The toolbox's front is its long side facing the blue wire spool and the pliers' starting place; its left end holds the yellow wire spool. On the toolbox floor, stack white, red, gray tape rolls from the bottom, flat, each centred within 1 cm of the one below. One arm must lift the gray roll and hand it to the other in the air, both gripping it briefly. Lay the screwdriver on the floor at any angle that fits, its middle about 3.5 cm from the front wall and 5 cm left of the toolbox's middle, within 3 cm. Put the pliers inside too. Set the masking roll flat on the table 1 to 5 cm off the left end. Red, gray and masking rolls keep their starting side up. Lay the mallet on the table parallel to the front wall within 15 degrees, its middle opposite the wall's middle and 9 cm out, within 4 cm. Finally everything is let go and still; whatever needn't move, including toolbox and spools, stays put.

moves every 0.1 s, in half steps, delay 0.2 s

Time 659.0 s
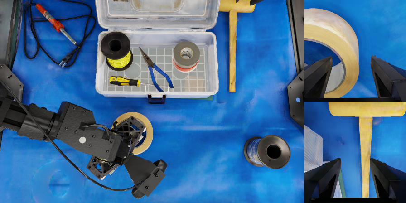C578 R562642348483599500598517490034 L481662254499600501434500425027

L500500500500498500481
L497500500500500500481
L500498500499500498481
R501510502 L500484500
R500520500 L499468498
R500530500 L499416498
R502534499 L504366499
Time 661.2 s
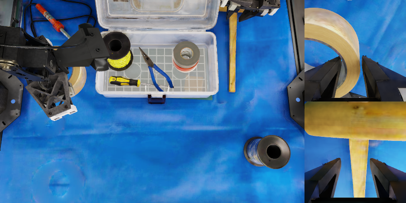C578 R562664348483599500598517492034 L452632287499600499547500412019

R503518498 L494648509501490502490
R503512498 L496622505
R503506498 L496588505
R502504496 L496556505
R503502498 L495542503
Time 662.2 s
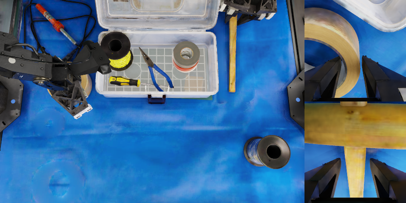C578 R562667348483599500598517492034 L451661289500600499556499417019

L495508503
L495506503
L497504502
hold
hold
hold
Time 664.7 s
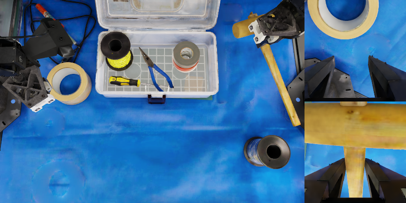C578 R568642313485599491592517536021 L436637290499600500556500417035

R379470397501448502490
R372480401501448502490
R369488404501450502490
R366492403501452502490
R364494403500450503490
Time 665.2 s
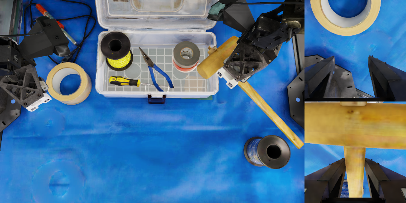C578 R543637291490599487571516568021 L435637290499600500556501417035

R365496401500448503490
R366496399500450503490
R366508403500450503490
R367518408498448504490
R369546428498448504490
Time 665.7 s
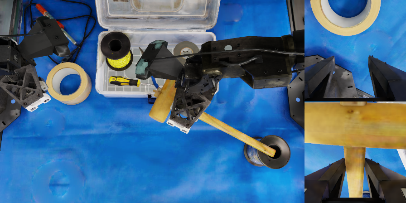C578 R515640271497599484541516590021 L435637290499600500556501417035

R376568448499450506490
R399578468499462506490
R420576480499472506490
R449550487499482506490
R468524489497490507490
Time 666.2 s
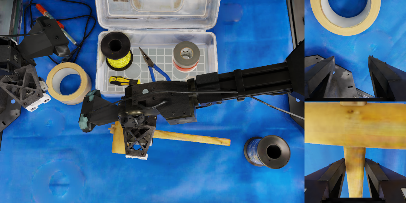C578 R493659262504599483509516598021 L435637290499600500556501417035

R476508490497494507490
R479504490499496508490
R480500489499496508490
R483498493499498508490
R484492491497498507490
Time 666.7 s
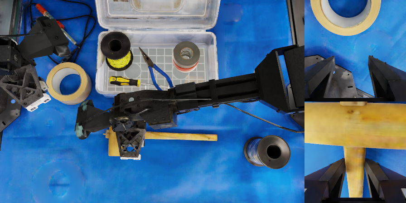C578 R490668262504598483505517599020 L435637290499600500556501417035

R487494492
R489492491
R490492492
R491490491
R493492493
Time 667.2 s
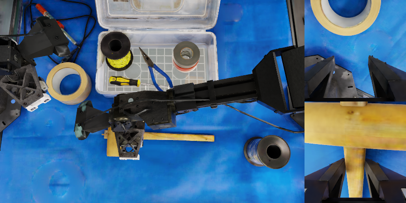C578 R489668261503598483504517598020 L435637290499600500556501417035

R491490491
R490490492
R491492491
R493492493
R493492493
R494492495
R495492496
R498494497
R498492497
R498494497
R499494498
R500496497
R500494500
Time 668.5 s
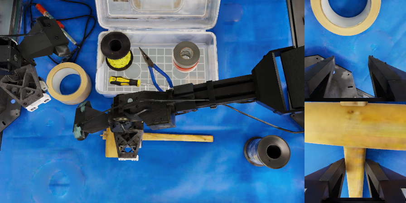C578 R488668261502598482504518598020 L435637290499600500556501417035

hold
hold
hold
R498496501
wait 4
R498496501501500502517
R500498500500500500517
R500498500500500500514
hold
hold
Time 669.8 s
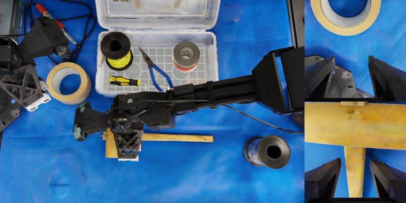C578 R488668261502598482503518598036 L435637290499600500556501417035

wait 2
R500484500
R500468500
R517418500
R534380500
R558378499
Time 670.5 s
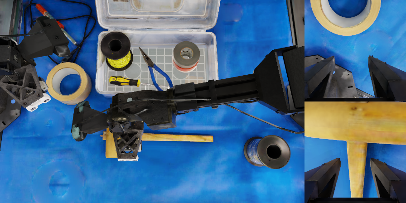C578 R488661261502598482503518598036 L435637290499600500556501417035

R575402499
R569438498
R558458496
R536488499
R519502499
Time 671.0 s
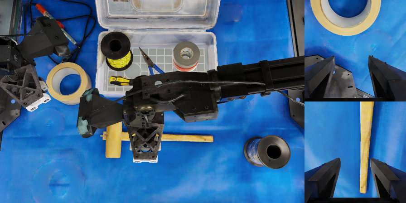C578 R500638261500598482502518598036 L435637290499600500556501417035

R509514499
R507516500
R507516500
R506516498
R504514499
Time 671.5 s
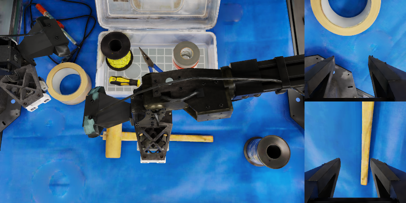C578 R502636261500598482503518598036 L435637290499600500556501417035

R503510498
R502508499
R500508500
R500508500
R500508500
R498506501
R500504500
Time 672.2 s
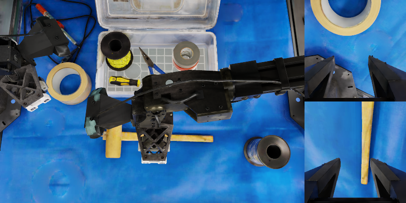C578 R502637260501598482503518598036 L435637290499600500556501417035

hold
hold
hold
hold
hold
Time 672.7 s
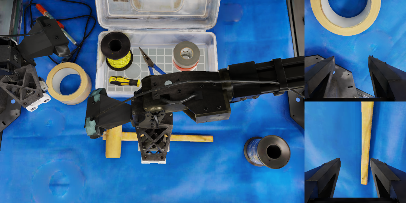C578 R502638260502598482503518598036 L435637290499600500556501417035

hold
hold
hold
hold
hold
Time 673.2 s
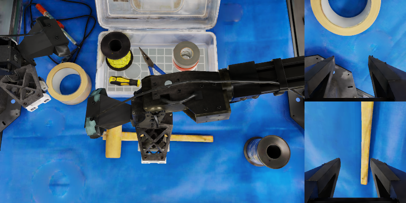C578 R502638260502598482503518598036 L435637290499600500556501417035

hold
hold
hold
